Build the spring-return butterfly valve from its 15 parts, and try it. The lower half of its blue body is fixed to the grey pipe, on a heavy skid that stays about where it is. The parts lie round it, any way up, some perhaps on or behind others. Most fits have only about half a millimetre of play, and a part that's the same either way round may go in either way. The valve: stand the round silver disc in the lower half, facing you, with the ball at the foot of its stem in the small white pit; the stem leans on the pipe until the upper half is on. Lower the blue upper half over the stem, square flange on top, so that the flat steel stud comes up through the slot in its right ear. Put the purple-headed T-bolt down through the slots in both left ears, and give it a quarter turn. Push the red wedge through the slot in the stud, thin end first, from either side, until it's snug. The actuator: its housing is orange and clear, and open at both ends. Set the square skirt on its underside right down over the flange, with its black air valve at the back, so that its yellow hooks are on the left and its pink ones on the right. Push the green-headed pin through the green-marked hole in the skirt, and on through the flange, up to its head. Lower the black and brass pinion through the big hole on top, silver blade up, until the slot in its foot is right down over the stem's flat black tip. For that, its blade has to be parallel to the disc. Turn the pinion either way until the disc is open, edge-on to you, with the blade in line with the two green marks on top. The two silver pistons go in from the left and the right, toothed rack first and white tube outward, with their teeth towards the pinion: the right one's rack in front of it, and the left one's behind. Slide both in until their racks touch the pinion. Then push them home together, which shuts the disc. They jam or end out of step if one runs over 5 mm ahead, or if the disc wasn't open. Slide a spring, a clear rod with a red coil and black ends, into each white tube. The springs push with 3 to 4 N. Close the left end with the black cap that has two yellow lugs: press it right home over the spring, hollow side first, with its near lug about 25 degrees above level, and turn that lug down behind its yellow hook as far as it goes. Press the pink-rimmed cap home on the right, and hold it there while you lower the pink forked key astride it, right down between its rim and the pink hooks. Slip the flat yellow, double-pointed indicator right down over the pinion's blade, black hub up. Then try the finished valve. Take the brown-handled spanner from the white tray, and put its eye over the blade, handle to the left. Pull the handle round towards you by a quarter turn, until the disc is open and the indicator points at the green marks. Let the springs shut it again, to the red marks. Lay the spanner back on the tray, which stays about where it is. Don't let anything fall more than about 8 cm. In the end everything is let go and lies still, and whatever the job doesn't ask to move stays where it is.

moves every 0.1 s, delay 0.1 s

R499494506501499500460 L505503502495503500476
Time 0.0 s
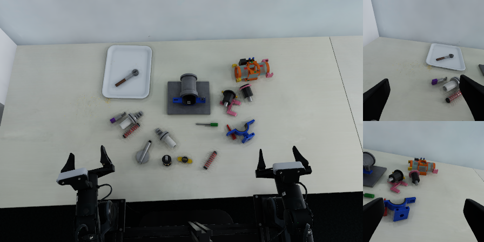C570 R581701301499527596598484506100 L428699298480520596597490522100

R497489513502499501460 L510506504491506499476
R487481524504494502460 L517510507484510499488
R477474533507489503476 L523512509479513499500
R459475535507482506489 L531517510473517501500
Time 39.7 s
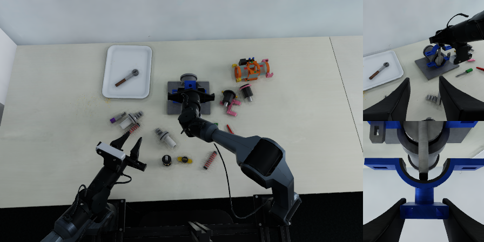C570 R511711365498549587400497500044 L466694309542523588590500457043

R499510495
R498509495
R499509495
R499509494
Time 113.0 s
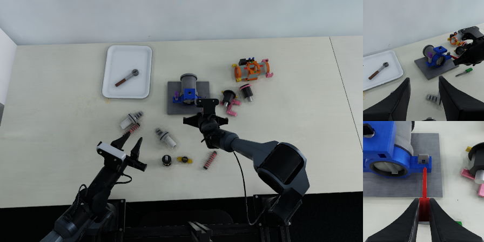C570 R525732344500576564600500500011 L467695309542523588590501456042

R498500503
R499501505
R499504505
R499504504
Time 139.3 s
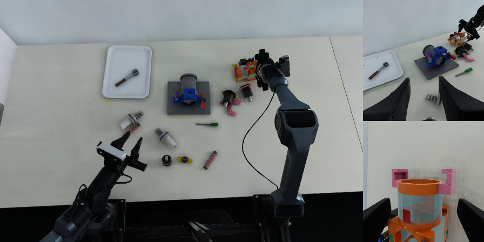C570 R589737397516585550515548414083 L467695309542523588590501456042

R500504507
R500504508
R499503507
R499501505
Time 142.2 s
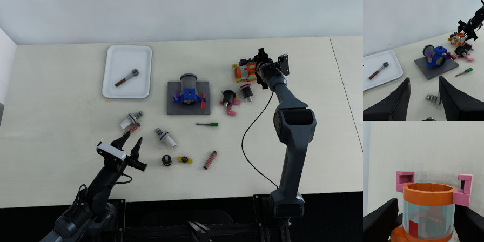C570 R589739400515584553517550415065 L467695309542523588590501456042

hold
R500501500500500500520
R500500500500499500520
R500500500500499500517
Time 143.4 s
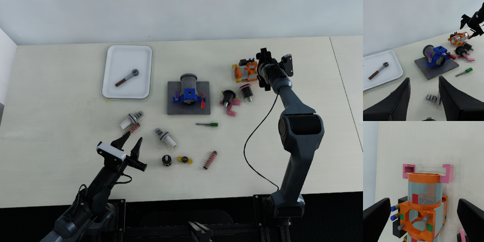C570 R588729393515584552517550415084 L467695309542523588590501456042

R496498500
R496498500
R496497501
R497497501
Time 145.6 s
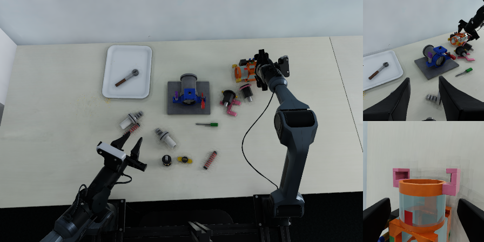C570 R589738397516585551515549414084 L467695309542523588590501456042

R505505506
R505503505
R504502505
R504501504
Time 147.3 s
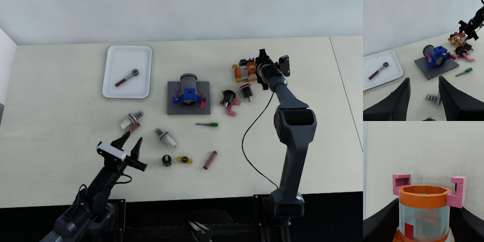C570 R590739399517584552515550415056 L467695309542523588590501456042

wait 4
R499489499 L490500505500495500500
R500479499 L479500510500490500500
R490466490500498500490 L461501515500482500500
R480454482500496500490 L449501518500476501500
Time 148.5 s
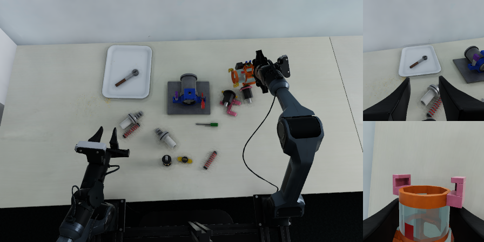C570 R581726387514586549523546414056 L441695316503524597600502496042

R455461443503489502490 L418499486500463501500
R455466443503488501490 L419499478500463502500
R445473449504485502490 L427498471500465502500
R438478456504482502490 L435498467500468502500
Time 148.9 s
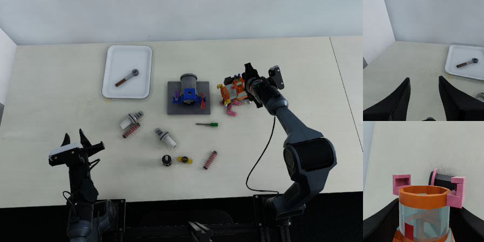C570 R567716366507586550534545417056 L414696311462524589592503539042

R432483463504480502490 L447497468501473502500
R428485467504479503490 L457497469501477501500
R426486469504478503490 L469497475501482501500
R426486469504477503490 L478498480501487501500
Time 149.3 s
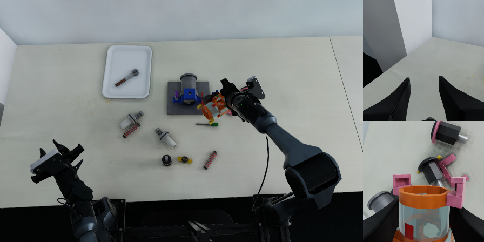C570 R545714351496587549553544428056 L396695300436524573575505565042

R426486469504477503490 L488498489501493501500
R426486468504477504490 L494498494501496501500
R425484469504478504490 L497499496
R423483471504478504490 L498499497
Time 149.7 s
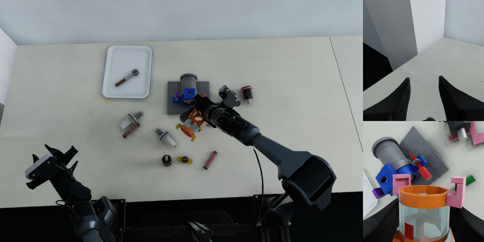C570 R522714339482587547570544444056 L393695297430523568570505571042

R423485469503479504490 L499499498
R426487466502480504490 L499499498
R427489465501481504490 L499499498
R426489466501483504490
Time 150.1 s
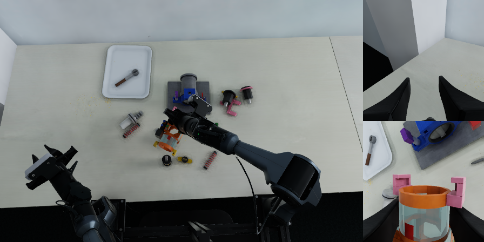C570 R497713327470585542581546464056 L392695297429523567570505572042

R424490474501485504490
R422492481501487504490
R421497487501489504490
R422501492500491504490
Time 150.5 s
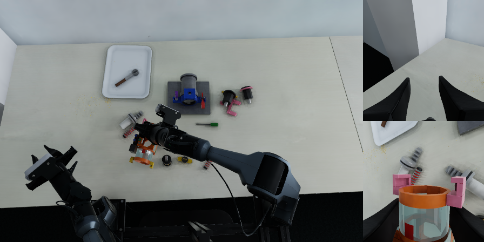C570 R472714318462585537586547480056 L392695296429523567569505572042

R425507491500492504490
R427511489500492504490
R434515484500492504490
R441516481500491504490
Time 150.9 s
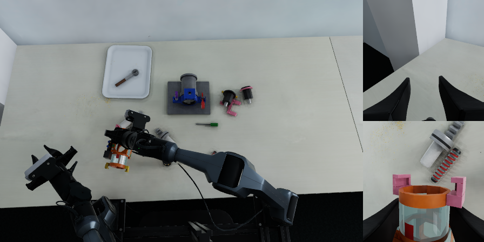C570 R448723315459585533587547488056 L392695296429523567569505572042

R456515481499493504490
R469513485499495504490
R482507491499498504490
R489501497500499505490
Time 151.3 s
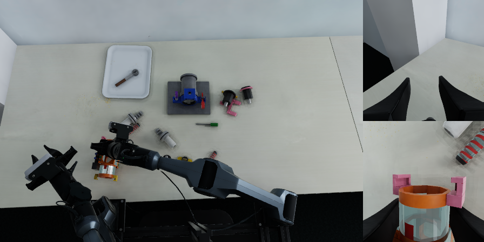C570 R435736309457586529589546494056 L392695296429523567569505572042

R492491501500500506490
R492484502500500506490
R493484502500500505490
R494484502500500505490
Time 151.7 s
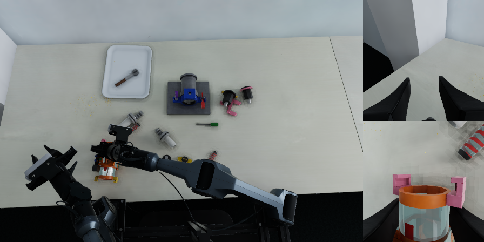C570 R434739308457586528588546495056 L392695296429523567569505572042

R495484501500501505490
R495484501500501505490
R495485501500501505490
R496485501500500504490
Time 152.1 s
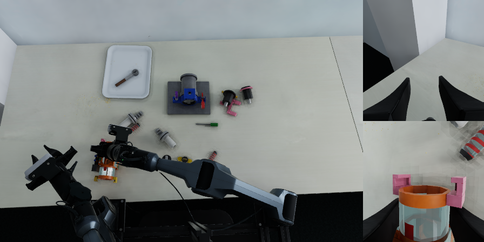C570 R434739308456585528588547495056 L392695296429523567569505572042

R497487501500500503490
R498491501
R499495502
R499498502
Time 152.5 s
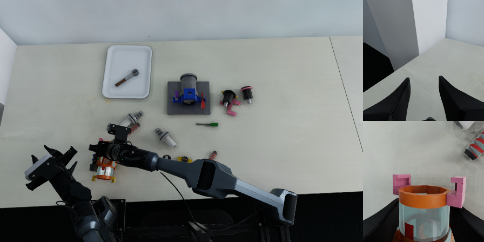C570 R433736308454584528587549494056 L392695296429523567569505572042

R499498501
hold
hold
hold
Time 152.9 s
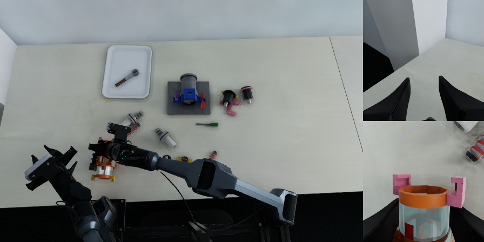C570 R433735308453584528586550494056 L392695296429523567569505572042

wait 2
R501502500
R501502500
R501502500
R501502500
hold
R501502500
hold
R501504500
R501507500
R501509500
R500510500
R500510500
R499510500
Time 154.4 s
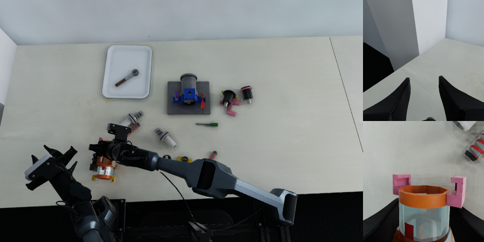C570 R433736308454584528587550495056 L392695296429523567569505572042

R499508501
R499505501
R499504501
R499502501
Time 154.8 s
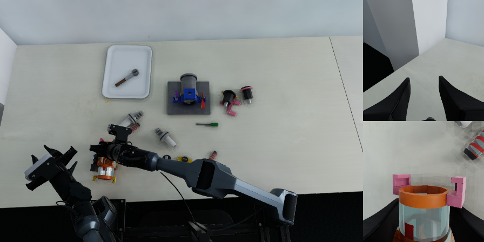C570 R433738308454584528587549495056 L392695296429523567569505572042

R499502501
R499503501
R500503501
R500503500
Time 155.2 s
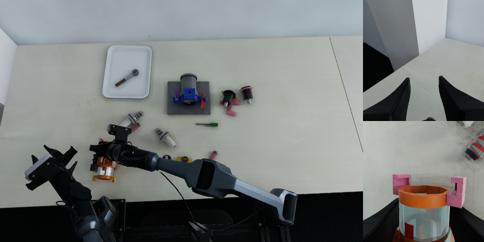C570 R433738308453584528586550495056 L392695296429523567569505572042

R501502501
hold
hold
hold
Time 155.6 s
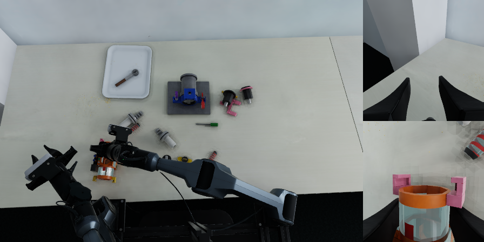C570 R433739308453584528587550495056 L392695296429523567569505572042

hold
R501501500500500499518
R503503500499500498518
R504500498499499498515
R508500494499499497500
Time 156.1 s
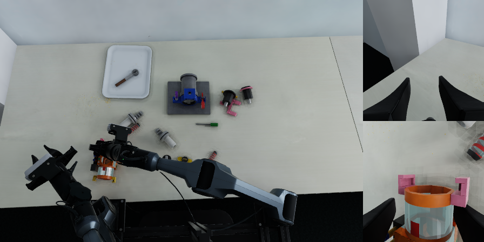C570 R432737308452583528586551494072 L392695296429523567569505572042

R517490488499499496500
R524480483498499496500
R519487485499499496500
R512499490499499496500
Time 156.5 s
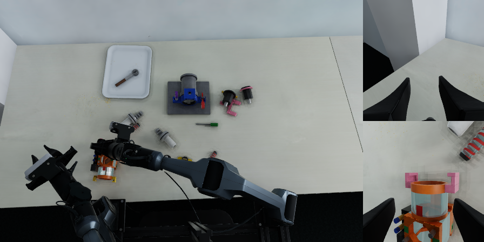C570 R436728307451582528585553493073 L392695296429523567569505572042

R507513492499499495500
R507520492499499493500
R507520493499498493500
R506519493499498494500
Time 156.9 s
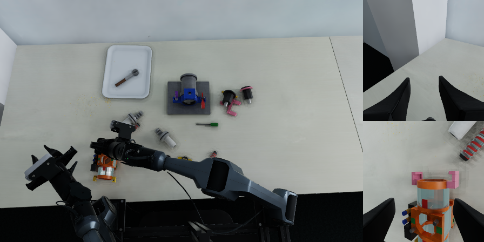C570 R437725307450582529584554493073 L392695296429523567569505572042

R506518494499498494500
R505515496499499495500
R504510497499499496500
R503505499
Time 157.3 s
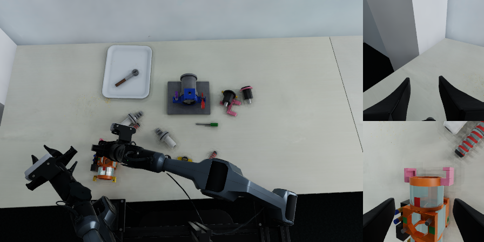C570 R438729305453584528586550494073 L392695296429523567569505572042

hold
hold
hold
R507494507501502501500 L500500500500500500540
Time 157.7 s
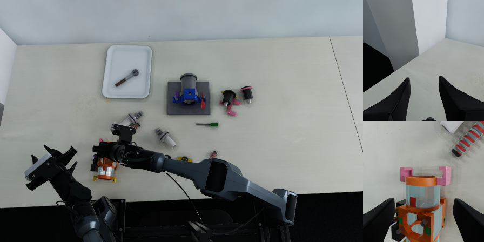C570 R439730305454584528587549495073 L392695296429523567569505572042

R514489516502503501500 L500500500500500500540
R526478525505503502500 L506502508499505497527
R533465536508504504500 L513504517498509494508
R545457542510504504500 L525509529494515488500
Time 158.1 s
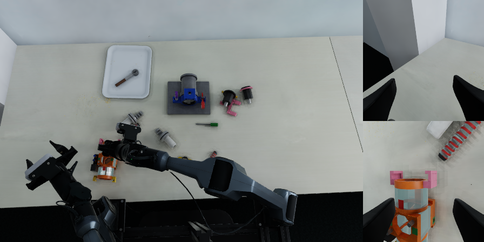C570 R445729308457586529588546494073 L393695297430524568570504571083

R553454543511504504500 L534512537491520485500
R561457538512504504500 L547518540485524481500
R566460533512503504500 L556523539481526479500
R570465524512503503500 L558526530478525479500
